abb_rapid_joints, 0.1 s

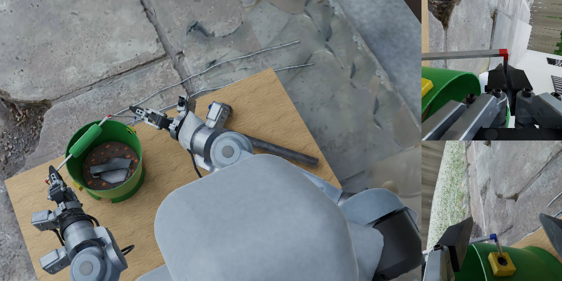R joints -59 66 -5 98 90 -3 20, 541 -10 280, 79 46 -40, -13 -52 -85, 70. L joints 89 -71 -20 -121 -109 -25 -16, 466 232 345, 94 7 -33, 32 16 93, 3. Camera -29 67 1481, 33 -16 -93, -43 -90 0
T_ROB_R: MoveAbsJ [-58.6,66.2,-4.8,98.4,89.8,-3.1,20.5], vmax, fine, tool0;
T_ROB_R: g_MoveTo 69.7;
T_ROB_L: MoveAbsJ [89.3,-71.1,-20.4,-120.8,-109.3,-25.1,-15.6], vmax, fine, tool0;
T_ROB_L: g_MoveTo 2.8;

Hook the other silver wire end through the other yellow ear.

T_ROB_R: MoveAbsJ [-58.5,66.1,-4.9,98.3,89.8,-3.2,20.4], vmax, fine, tool0;
T_ROB_R: g_MoveTo 70.0;
T_ROB_L: MoveAbsJ [89.4,-71.0,-20.4,-120.6,-109.6,-24.5,-14.8], vmax, fine, tool0;
T_ROB_L: g_MoveTo 0.0;
